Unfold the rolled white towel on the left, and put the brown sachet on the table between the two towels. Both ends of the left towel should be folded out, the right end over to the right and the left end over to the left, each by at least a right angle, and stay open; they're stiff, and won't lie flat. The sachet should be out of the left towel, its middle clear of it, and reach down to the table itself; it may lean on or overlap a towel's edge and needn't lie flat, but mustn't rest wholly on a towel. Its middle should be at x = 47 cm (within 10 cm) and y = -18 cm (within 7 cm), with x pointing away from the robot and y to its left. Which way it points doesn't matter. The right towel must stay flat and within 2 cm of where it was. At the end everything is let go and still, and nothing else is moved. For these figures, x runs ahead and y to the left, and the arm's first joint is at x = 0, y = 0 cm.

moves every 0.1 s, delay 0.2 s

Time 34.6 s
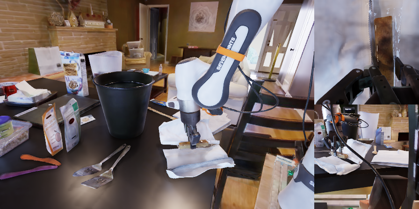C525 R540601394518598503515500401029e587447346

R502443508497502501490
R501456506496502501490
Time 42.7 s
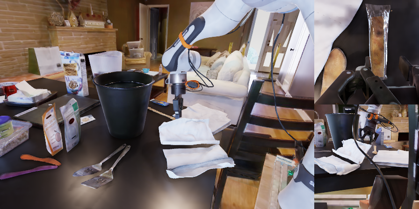C525 R532598445507595469467473410049e578469379

R508468506
R506487502
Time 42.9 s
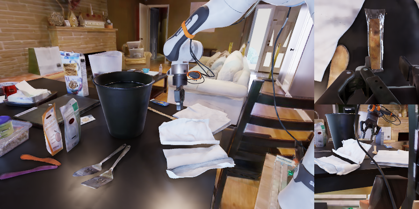C525 R533585447506595470466473410049e581465376

R504501500
R504508499
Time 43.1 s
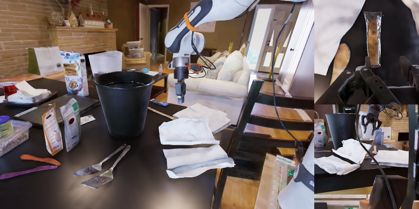C525 R533582448506595470466473410049e581464375

R503509499
R503509499
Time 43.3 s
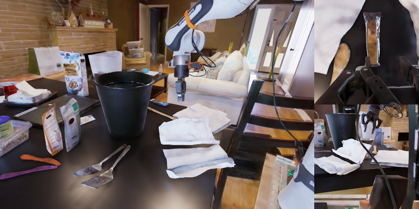C525 R533582448506595469466473410049e581463375

R503509499
R503509499
R503509499
R503509499
R503509500
R503508500
R502506501
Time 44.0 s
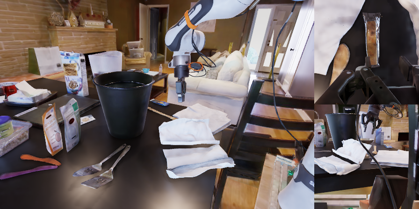C525 R534582447506595469466473410049e581464375

R501504502
R501502502
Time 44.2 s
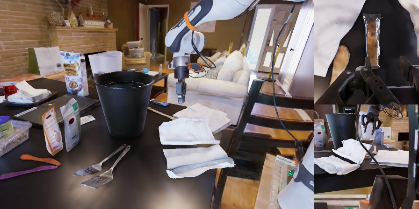C525 R534583447507595468466473410049e581464375

R501502502
R501502502
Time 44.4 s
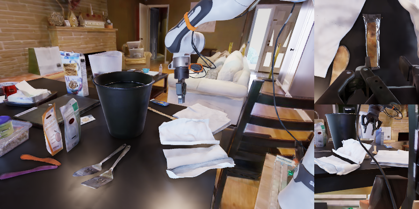C525 R534583447507595469466473410049e581464376

R501502502
R501502502
R500502502
R500502502
R499502502
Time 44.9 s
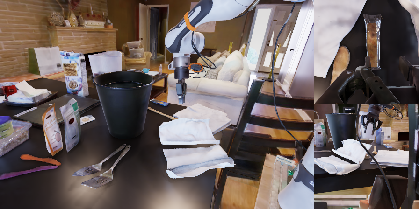C525 R534584447507595469466473410049e581464376

R499501502
R499501502
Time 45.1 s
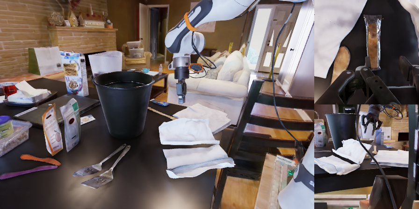C525 R535584447508595469466473410049e581464376

R499501502
R498501501
R498501501
R498501501
R498501501
R498501501
R498501501
R499501502
R499501502
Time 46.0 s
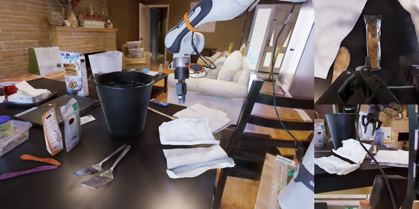C525 R534584447508595469465473410049e581464376

R500501502
R500500502
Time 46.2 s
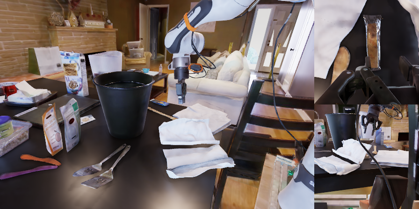C525 R534584447508595469465473410049e581464376

R500500502
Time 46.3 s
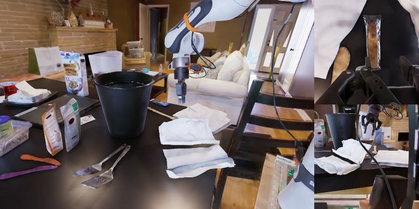C525 R534584447508595469465473410049e581464376

done
